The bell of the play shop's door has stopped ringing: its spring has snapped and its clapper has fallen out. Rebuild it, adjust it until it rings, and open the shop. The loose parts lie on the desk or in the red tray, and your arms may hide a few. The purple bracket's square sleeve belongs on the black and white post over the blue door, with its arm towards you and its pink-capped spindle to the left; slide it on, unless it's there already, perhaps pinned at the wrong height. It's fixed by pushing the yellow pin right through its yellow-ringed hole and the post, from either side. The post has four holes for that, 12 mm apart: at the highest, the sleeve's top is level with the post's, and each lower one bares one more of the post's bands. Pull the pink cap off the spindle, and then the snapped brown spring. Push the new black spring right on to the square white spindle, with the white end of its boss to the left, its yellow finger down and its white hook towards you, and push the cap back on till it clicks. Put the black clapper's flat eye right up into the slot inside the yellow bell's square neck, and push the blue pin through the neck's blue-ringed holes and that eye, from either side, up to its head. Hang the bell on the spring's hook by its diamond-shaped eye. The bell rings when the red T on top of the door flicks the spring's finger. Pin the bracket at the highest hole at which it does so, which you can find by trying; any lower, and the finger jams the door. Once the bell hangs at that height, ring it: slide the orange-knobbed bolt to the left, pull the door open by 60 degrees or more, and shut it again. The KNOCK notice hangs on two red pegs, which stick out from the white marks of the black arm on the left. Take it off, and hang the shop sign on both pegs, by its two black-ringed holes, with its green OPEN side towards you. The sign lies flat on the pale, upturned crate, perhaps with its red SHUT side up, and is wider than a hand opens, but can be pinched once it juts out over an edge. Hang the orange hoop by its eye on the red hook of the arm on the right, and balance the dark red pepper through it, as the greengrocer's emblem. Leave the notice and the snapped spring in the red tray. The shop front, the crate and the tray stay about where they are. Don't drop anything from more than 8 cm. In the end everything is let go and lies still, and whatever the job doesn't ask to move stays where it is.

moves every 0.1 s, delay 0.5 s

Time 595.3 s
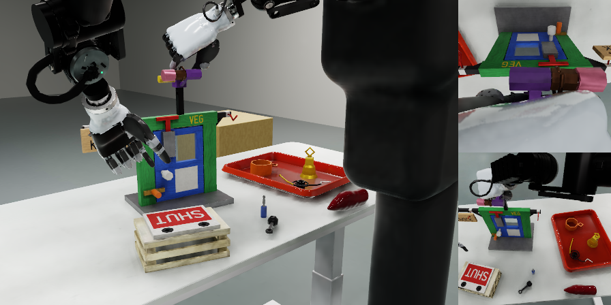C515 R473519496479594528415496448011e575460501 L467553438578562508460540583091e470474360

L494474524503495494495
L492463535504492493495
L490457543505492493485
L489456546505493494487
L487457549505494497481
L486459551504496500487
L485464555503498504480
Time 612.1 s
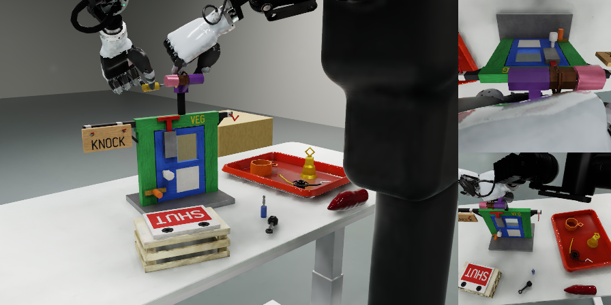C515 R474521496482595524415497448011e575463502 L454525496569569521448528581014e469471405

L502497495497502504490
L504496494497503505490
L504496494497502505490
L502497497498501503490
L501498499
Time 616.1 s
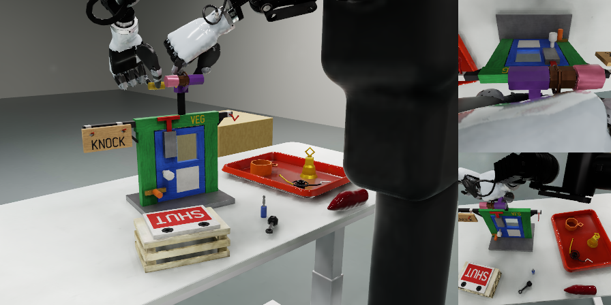C515 R474522496482596524414497448011e575464503 L458524495564575515448529580014e469467404

L499499498
L500499498501501500490
L501498498
hold
L501500500
L502500502
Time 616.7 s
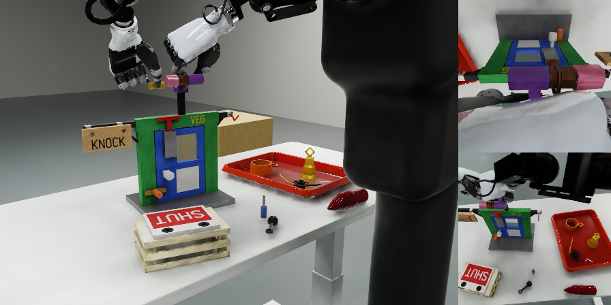C515 R474522496482596524414497448011e575464503 L458523494564575515448529580014e469467403

L503499502
L504499503501501499490
L505499504
L506499504
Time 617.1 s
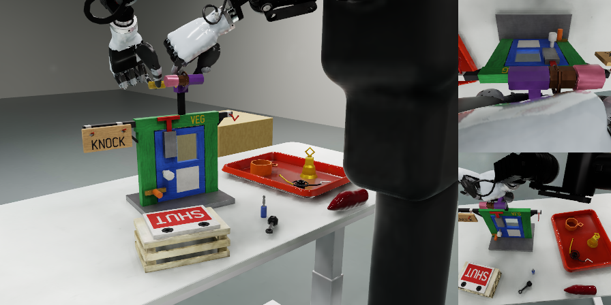C515 R474522496482596524414497448011e575464503 L458523494565575514449528581014e469467402

L500500500500500500490
hold
hold
hold
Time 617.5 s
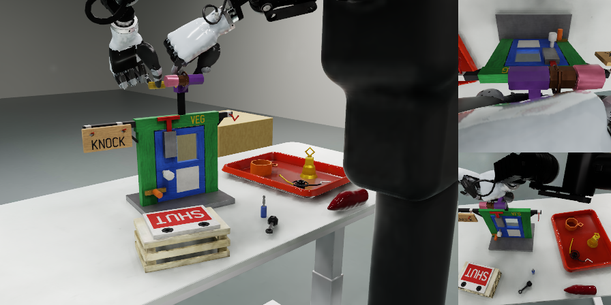C515 R474522496482596524414497448011e575464503 L458523494564575515449528581014e469467402

L499500500
L498500500
L497500500
L497501501
L497501503
L498501503
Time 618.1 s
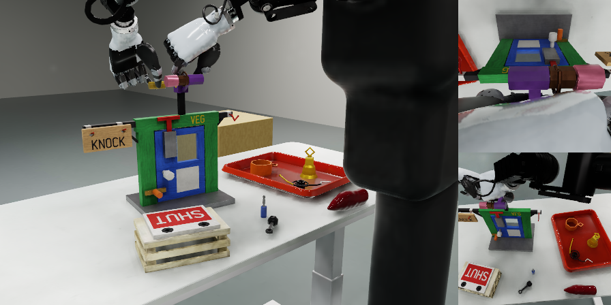C515 R474522496482596524414497448011e575464503 L458523494564575515449528581014e469467403

L498501503
L500501503
L501501503500500500490
L502500502
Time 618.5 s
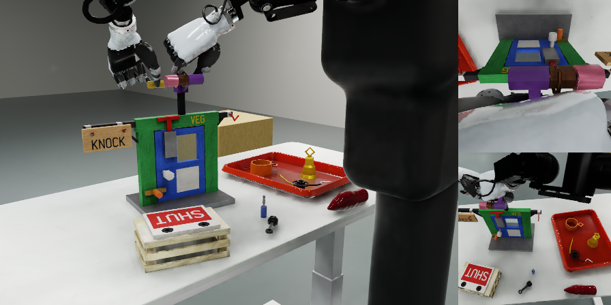C515 R474522496482596524414497448011e575464503 L457523494565575515449528581014e469467403

L502500502
L502500502
L503500503
L504499503
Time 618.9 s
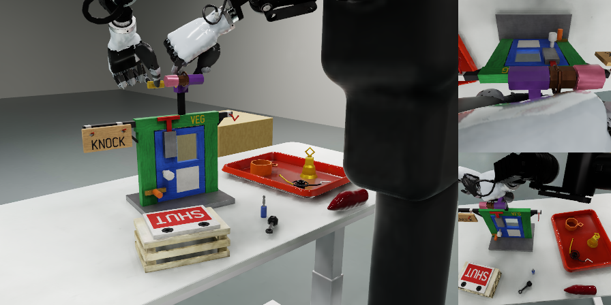C515 R474522496482596524414497448011e575464503 L457523495565575515449528581014e469468405

L504499503
L504499503
L505500503
L505499503
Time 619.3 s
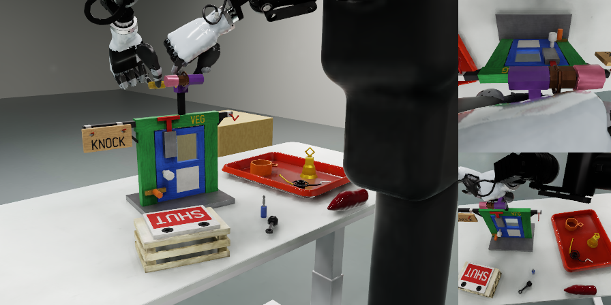C515 R474522496482596524414497448011e575464503 L458523496565575515449528581014e470468405

L504499503
L504500503
L505500503
L504500502
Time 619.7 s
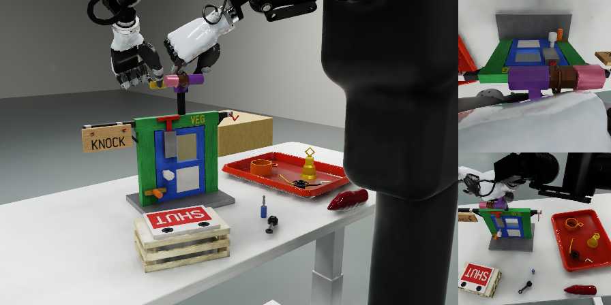C515 R474522496482596524414497448011e575464503 L459523497565575515449528581014e470468405

L503500502
L503500502
L503500502
L502500501
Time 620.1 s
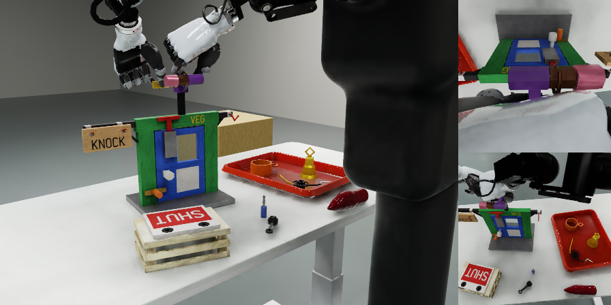C515 R474522496482596524414497448011e575464503 L460523497565575515449528581014e470468406

L502500501
Le501495501
hold
hold
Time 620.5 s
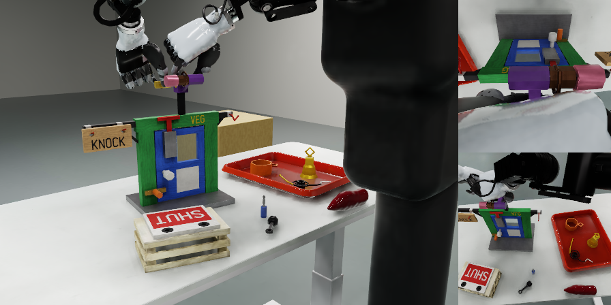C515 R474522496482596524414497448011e575464503 L461523498565575515449528581014e470468406

hold
hold
R500500500500500500532
R500500500500500500532
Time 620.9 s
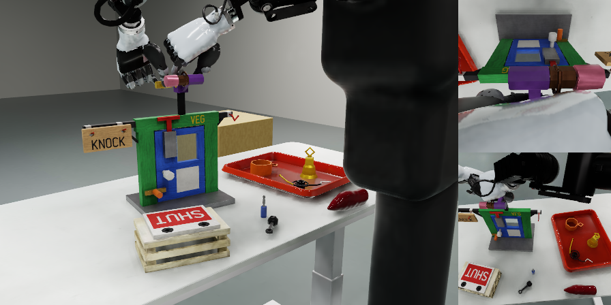C515 R474522496482596524414497448011e575464503 L461523498565574515449528581014e470467406

R500500500500500500521
R501500500500499500505
hold
hold
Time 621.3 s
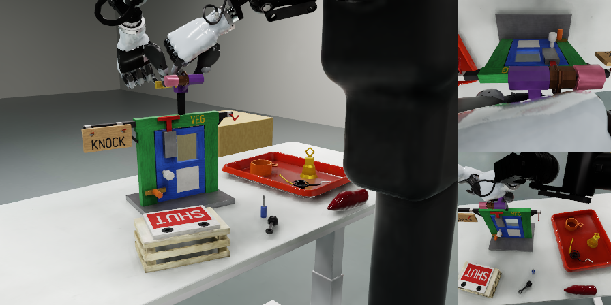C515 R474522496482596524414497448013e575464503 L461523498565575515449528581014e470467406

hold
hold
hold
hold
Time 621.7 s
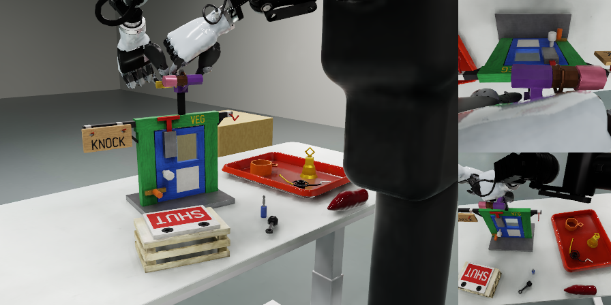C515 R474521496482595524415496448033e575464503 L461523498565575515449528581014e470466406

hold
R501491498
R502483497
R507475503
R513474509
R525482521499502499500
R535492530498502498500
R545502537498503497500
R551508537498503497500
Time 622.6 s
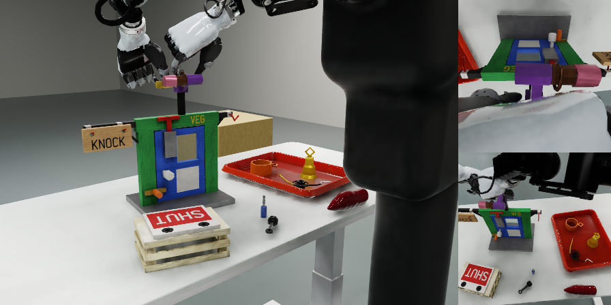C515 R475518495482596523415497447033e577462504 L461523498565575515449528581014e470466406

R555516533497503497500
R556521530497504497500
R557525525497505496500
R557525522496505497500
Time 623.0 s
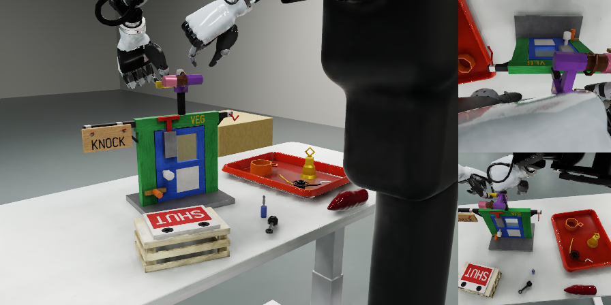C515 R486512503485596522414498448033e587457509 L461523498565575515449528581014e470466406

R557526519495507498500
R558526519494509498500
R559526516494509498500
R560525515494510498500
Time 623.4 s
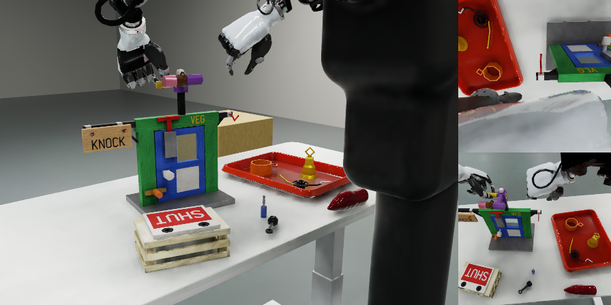C515 R508519516490598519413501452033e606458517 L461523498565575515449528581014e470466406

R560525512494512498500
R559524512494513498500
R552521509495511498500
R545517508496510498500
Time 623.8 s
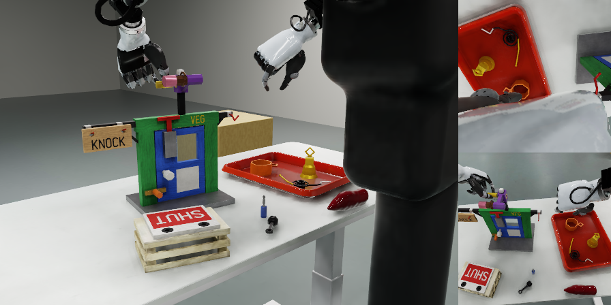C515 R531530523495599513409501459033e625461518 L461523498565575515449528581014e470466406

R531512506497508499500
R521509505498506500500
R510504502499503500500
R504502501
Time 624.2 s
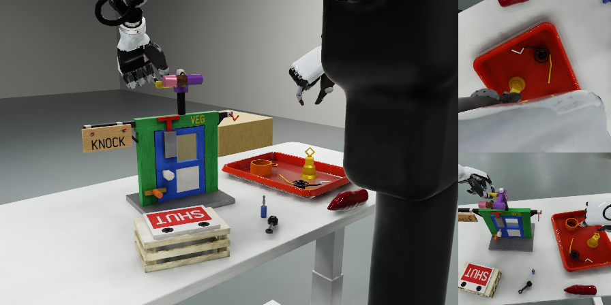C515 R554540528499600505404501473033e642463514 L461523498565575515449528581014e470466406

hold
hold
L501500501
L502499502
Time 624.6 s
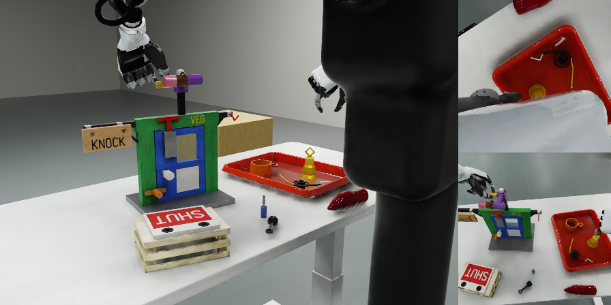C515 R566544530501600501402501482033e650463510 L461523498565575515449528581014e470466406

L502499502
L504499502
L500500500
L500500500
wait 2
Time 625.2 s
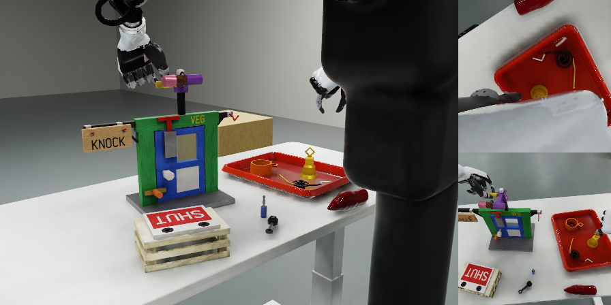C515 R566545530501600501401501483033e651463510 L461523498565575515449528581014e470466406

hold
L501500501
L503500501
L503500502
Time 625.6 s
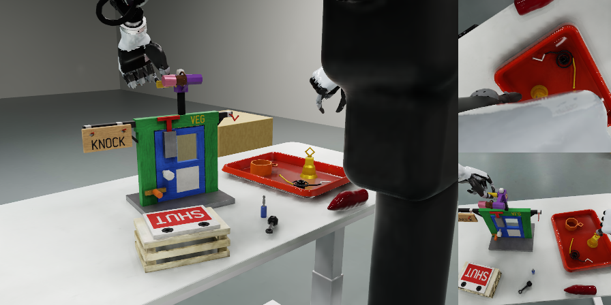C515 R566545530501600501401501483033e651463510 L462523498565575515449528581014e470466406

L504500502
L505500503
L500500500
hold
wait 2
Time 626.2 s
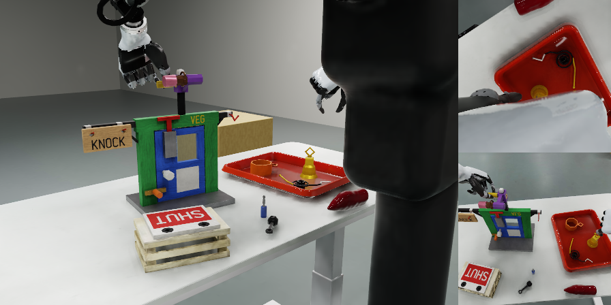C515 R566545530501600501401501483033e651463510 L462523498565575515449528581014e470466406

hold
L500500500
L499499499
L500498500
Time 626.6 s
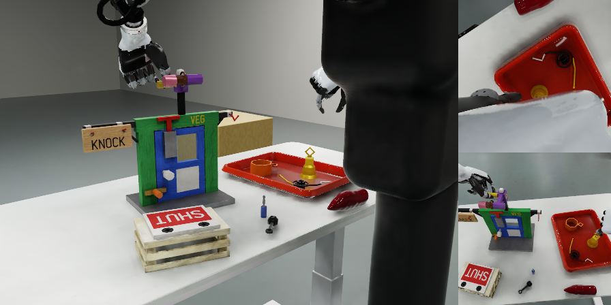C515 R566545530501600501401501483033e651463510 L462523498565575515449528581014e470466406

L500498501
L501498502
L503499504
L503499504
L500500500
hold
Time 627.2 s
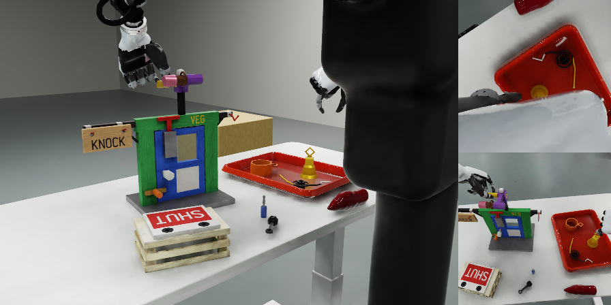C515 R566545530501600501401501483033e651463510 L462523498565575515449528581014e470466406

hold
hold
hold
L499500500
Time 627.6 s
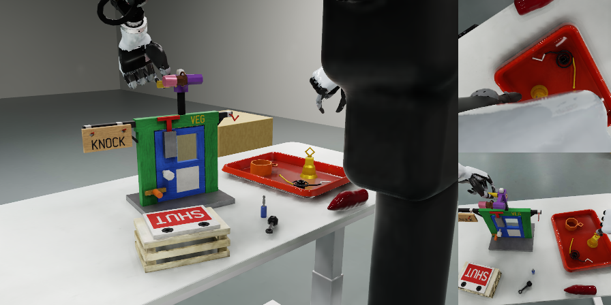C515 R566545530501600501401501483033e651463510 L462523499565575514449529581014e470466407

L498500500
L499499501
L499499502
L501499503
L500500500
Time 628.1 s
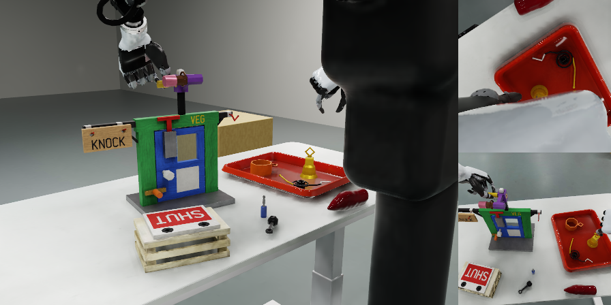C515 R566545530501600501401501483033e651463510 L462523499565575515449528581014e470466407

hold
hold
hold
hold
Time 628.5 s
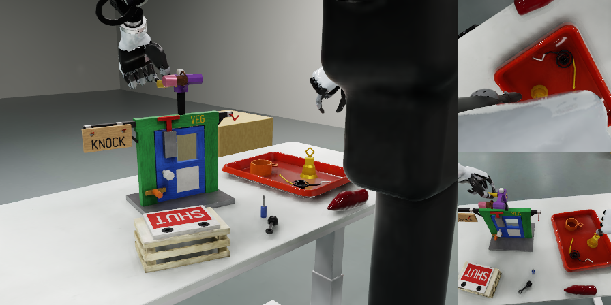C515 R566545530501600501401501483033e651463510 L462523499565574514449529581014e470466407

L499500499
L499500498
L500500498
L501500499
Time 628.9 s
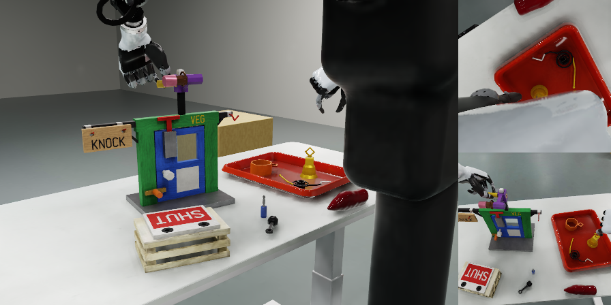C515 R566545530501600501401501483033e651463510 L462523498565575515449528581014e470466407

L500500500
hold
hold
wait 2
L499501499
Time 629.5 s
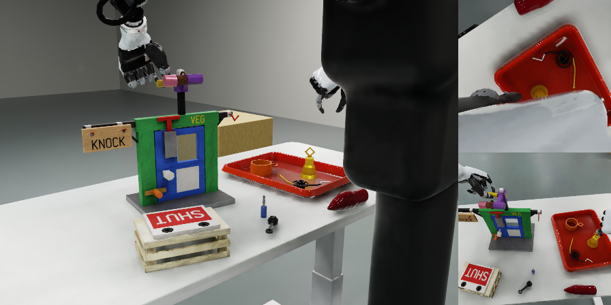C515 R566545530501600501401501483033e651463510 L462523498565575515449528581014e470466406

L498501499
L499503500
L500504500500499501490
L501503501
L500500500
hold
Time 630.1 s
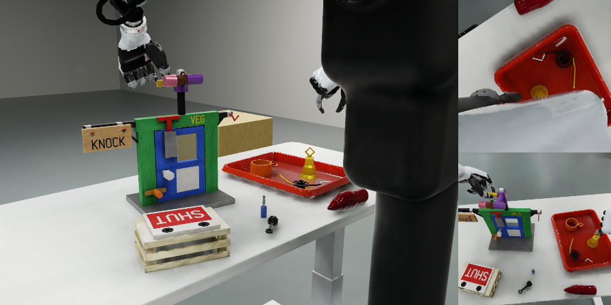C515 R566545530501600501401501483033e651463510 L462523498565575515449528581014e470466406

hold
hold
L499500500
L498499499
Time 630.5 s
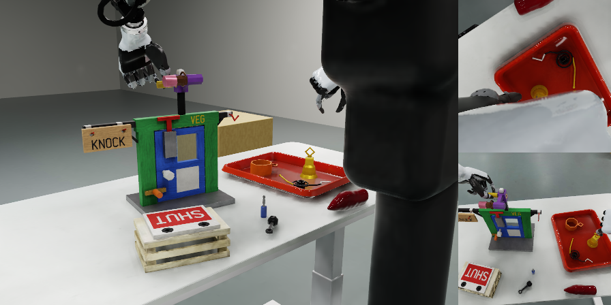C515 R566545530501600501401501483033e651463510 L462523498564575515448528581014e470466406

L499498500
L499497501
L499497501499499500490
L501499503
L502500504499499501490
L503500504
L500500500
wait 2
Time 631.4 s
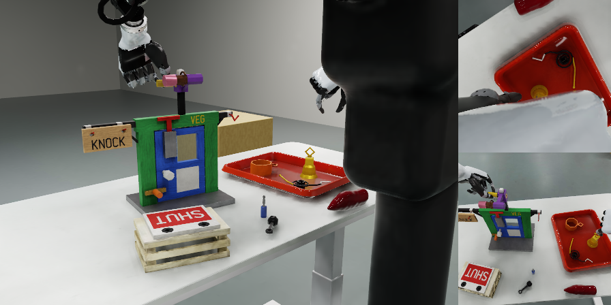C515 R566545530501600501401501483034e651463510 L462523498564575515448529580014e470466406

hold
hold
L500500500499499500490
hold
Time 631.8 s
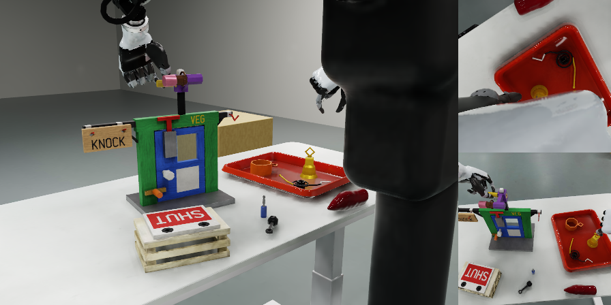C515 R566545530501600501401501483034e651463510 L462523499563576515447529580014e471466407

L500500500500498500490
L500500499
L500500500500500500490
hold
hold
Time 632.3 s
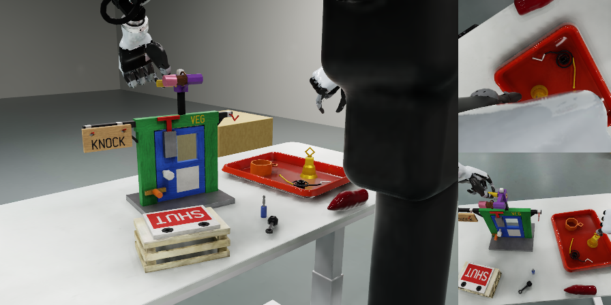C515 R566545530501600501401501483034e651463510 L462523498564576515447529579014e470466407

hold
hold
L501500498500494500490
L504500497500489500490
